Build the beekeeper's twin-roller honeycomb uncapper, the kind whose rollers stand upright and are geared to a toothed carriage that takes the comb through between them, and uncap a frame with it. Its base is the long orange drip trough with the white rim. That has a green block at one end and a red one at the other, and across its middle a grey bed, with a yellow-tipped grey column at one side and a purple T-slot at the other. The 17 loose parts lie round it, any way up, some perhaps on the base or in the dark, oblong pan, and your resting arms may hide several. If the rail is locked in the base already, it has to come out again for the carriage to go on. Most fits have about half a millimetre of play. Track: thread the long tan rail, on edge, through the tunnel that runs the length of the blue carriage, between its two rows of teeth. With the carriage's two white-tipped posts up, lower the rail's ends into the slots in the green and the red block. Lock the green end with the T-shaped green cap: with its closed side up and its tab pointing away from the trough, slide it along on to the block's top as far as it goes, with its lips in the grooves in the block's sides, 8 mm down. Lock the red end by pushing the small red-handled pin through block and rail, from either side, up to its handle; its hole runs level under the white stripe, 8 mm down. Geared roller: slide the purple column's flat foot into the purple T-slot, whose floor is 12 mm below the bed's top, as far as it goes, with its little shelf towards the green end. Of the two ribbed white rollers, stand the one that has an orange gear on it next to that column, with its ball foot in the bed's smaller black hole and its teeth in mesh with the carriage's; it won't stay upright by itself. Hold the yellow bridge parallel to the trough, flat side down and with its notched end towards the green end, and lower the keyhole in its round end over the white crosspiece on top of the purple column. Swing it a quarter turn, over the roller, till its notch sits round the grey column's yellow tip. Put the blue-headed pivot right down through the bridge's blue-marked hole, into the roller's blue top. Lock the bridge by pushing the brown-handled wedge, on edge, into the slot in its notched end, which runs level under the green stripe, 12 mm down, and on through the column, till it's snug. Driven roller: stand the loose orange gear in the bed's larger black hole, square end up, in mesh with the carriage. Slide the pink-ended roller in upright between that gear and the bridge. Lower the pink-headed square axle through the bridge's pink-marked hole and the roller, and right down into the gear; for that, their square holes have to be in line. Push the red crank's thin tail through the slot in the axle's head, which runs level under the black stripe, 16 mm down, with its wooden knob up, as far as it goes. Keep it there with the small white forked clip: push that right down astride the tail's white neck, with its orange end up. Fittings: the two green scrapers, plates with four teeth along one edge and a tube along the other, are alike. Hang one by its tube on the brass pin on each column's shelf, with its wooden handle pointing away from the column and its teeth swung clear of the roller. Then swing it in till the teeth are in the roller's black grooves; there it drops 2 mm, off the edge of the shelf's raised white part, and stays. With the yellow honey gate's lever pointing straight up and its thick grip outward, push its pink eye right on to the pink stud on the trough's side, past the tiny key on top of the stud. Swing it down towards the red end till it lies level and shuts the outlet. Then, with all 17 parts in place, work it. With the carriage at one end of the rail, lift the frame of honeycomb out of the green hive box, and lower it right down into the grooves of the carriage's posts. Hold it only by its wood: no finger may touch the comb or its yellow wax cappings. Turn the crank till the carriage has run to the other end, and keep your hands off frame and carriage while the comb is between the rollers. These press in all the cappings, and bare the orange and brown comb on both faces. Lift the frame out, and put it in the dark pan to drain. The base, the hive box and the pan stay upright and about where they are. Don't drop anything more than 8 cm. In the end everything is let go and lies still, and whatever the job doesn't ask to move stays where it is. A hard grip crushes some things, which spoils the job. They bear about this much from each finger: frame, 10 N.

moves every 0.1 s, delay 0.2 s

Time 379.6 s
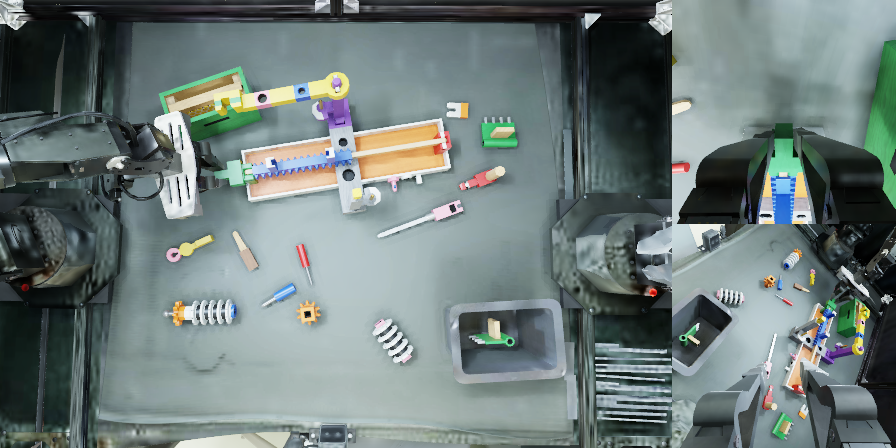C586 R570590245429570499452452573029 L450663283526596501514497401013

R497506500500500497500 L492502499
R497506500500500497500 L490501499
R496506500 L488502499
R496506500 L487503499
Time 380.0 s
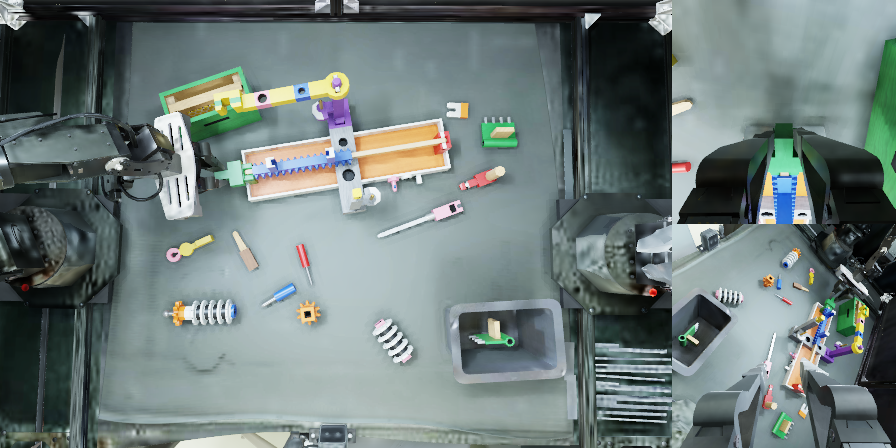C586 R570590246429570499452452574029 L450663283527596501514497401013

R497506501501500497500 L488503499
R497506501501500497500 L490503501
R496506500 L492503501
R496506500 L492503502
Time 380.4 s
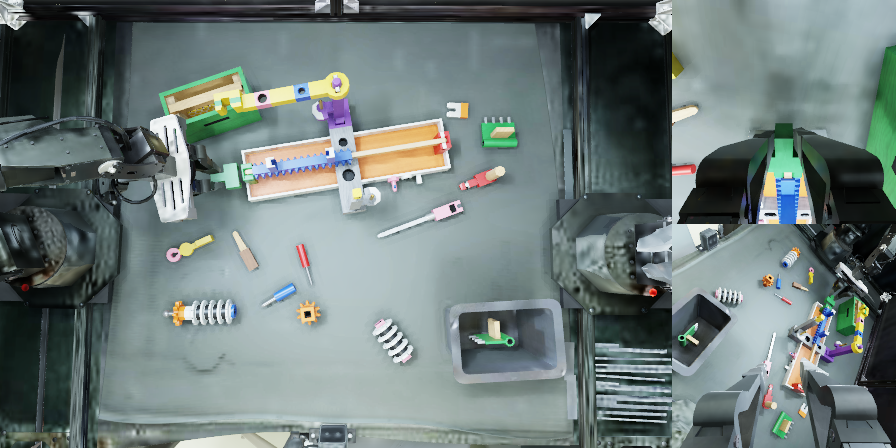C586 R570590246429570500452452573029 L448663282528596501513497401013

R497506500500500497500 L492503502
R497506500500500497500 L492503502
R496506500 L492503501
R496506501 L492503501
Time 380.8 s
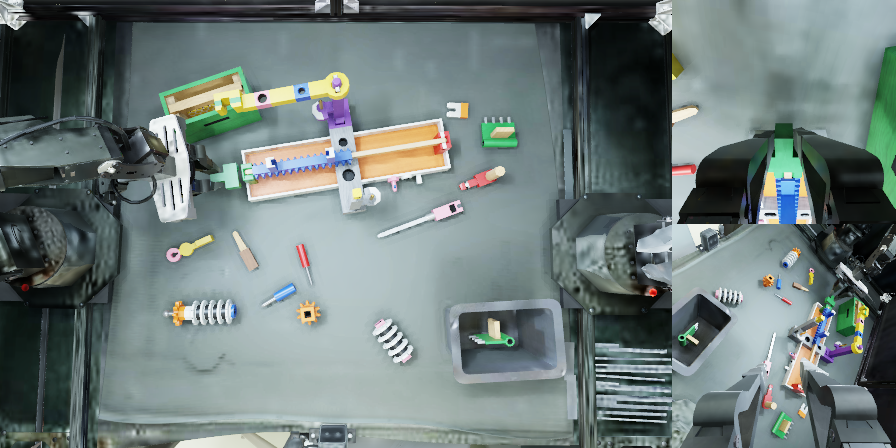C586 R570590245429570499452452573029 L448663282528596501513497401013

R497506502501500497500 L494502501
R497506502501500497500 L495502501
R496506501 L495502501
R496506501 L496502501
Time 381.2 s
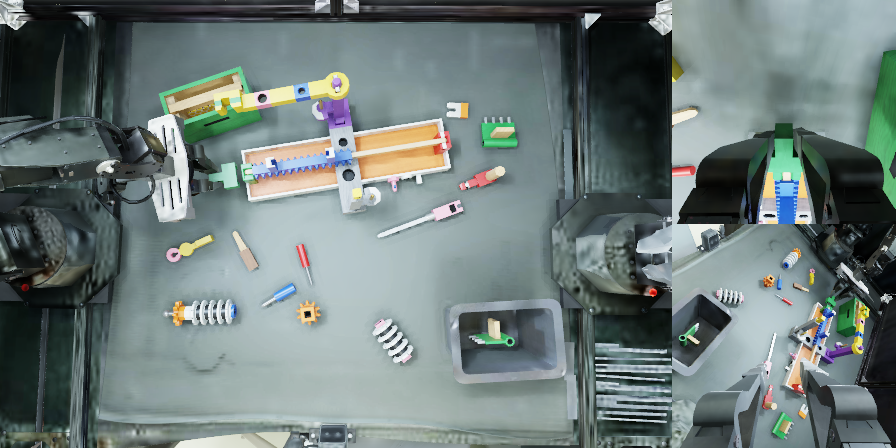C586 R570590245429570499452452573029 L447663282527596501514497401013

R497506501500500497500 L498501500
R497506501500500497500
R496506502
R496506501500501497500
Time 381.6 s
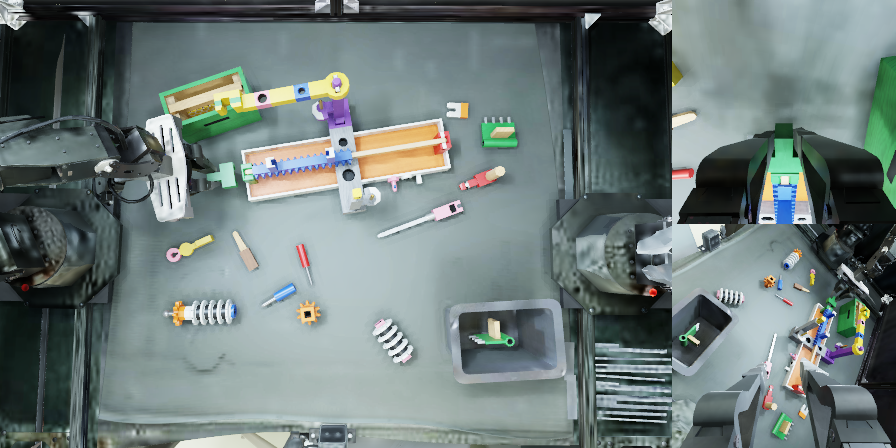C586 R570590245429570499451452573029 L447663283527596501514497401013

R496506501
R496506500
R497506501501500497500
R497506500501500497500
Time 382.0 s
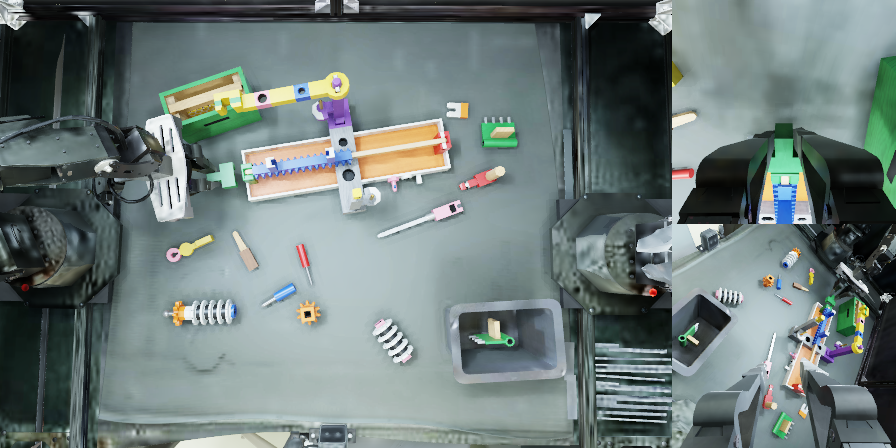C586 R570590246429570499452452574029 L447663283527596501514497401013

R496506500
R496506500501499497500
R497506501501499497500
R497506501
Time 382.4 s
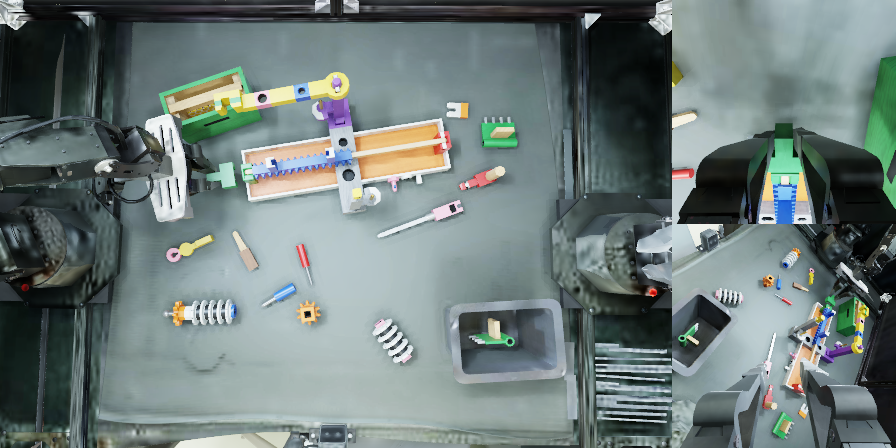C586 R570590245429570499452452573029 L446663282527596501514497401013

R497506502500501497500
R496506501
R496506501
R497506501501500497500 L500498500
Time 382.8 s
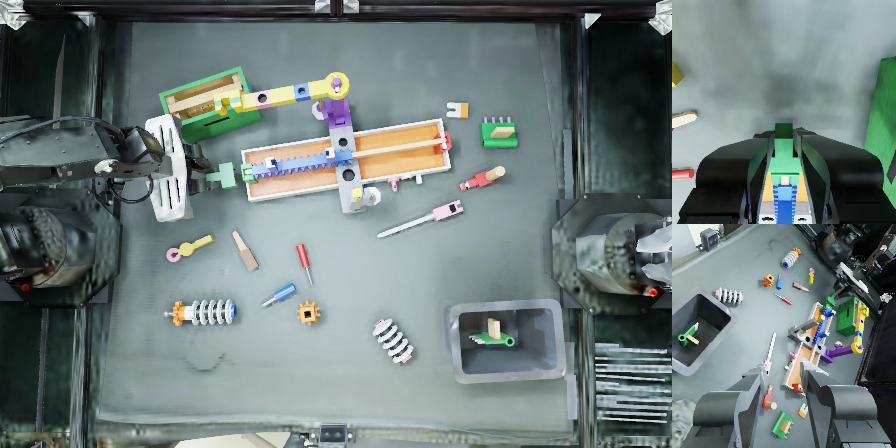C586 R570590245429570499452452573029 L446663282527596501514497401013

R497506501501500497500 L501496501
R496506501 L501493501
R496506500 L503494502
R497506501500500497500 L504492503
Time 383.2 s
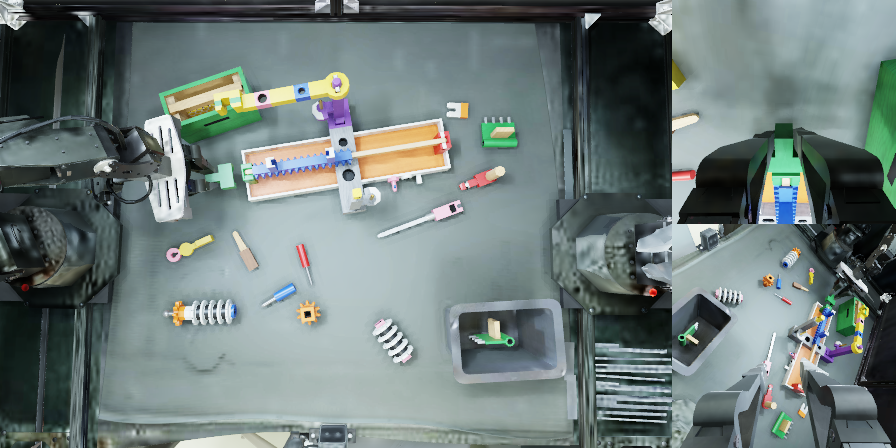C586 R570590245429570499452452573029 L446663282526597500514496401013

R497506501500500497500 L505490503
R496506501 L505489503
R496506501 L505491503
R497506501500500497500 L505491503
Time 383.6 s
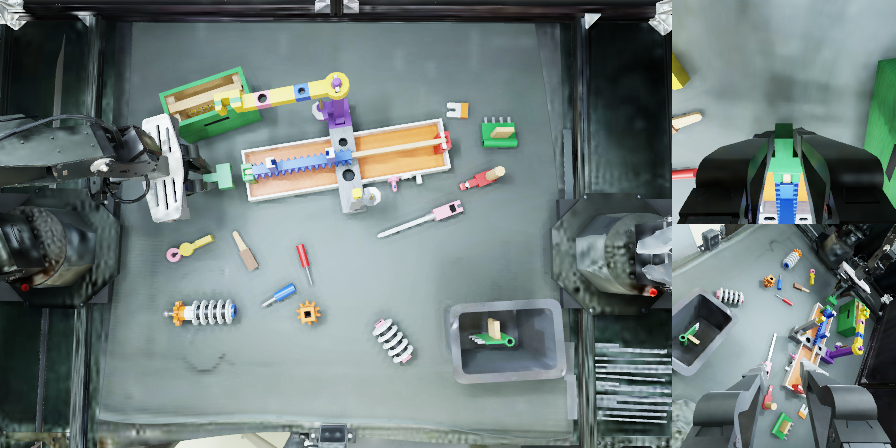C586 R570590246429570500452452573029 L446661282525597500514496401013

R497506500500500497500 L505491503
R496506501 L506489503
R497506501500500497500 L506491503
R497506501500500497500 L508493503
